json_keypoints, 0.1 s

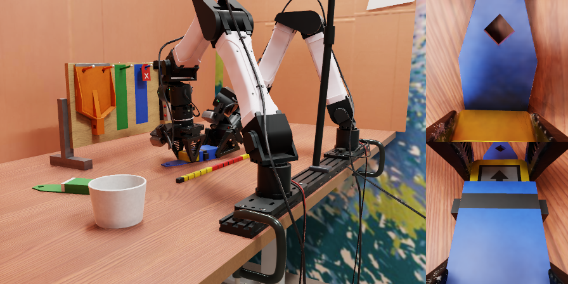R 335 -52 17, 19 80 -58, 97 -23 -1, 59. L 357 40 19, -3 -8 -100, 97 -22 -1, 52. Camera -320 965 277, 53 -83 -19, -84 -54 0
{"right": {"points": [312.1, -146.9, 85.7, 296.1, -42.3, 16.8, 372.9, -60.7, 16.3]}, "left": {"points": [359.9, 50.1, 138.7, 391.7, 32.3, 18.9, 321.8, 48.3, 19.4]}}

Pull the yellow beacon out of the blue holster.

{"right": {"points": [312.7, -155.3, 82.0, 319.9, -58.3, 9.2, 356.5, -68.8, 8.8]}, "left": {"points": [365.7, 65.4, 137.8, 381.0, 63.9, 17.8, 351.3, 69.9, 17.8]}}
